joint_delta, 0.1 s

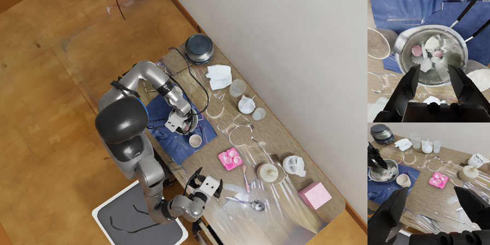R joints 13 -35 -69 -50 13 75 84, 163 -273 205, 75 32 -58, 37 -93 -3, 82. L joints -106 31 -105 -5 -8 4 -60, 226 -7 82, -3 0 -100, -20 98 1, 50. Camera 81 -214 1182, 12 17 -98, 80 -60 0

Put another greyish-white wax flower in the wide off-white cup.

L492511507513492503494501
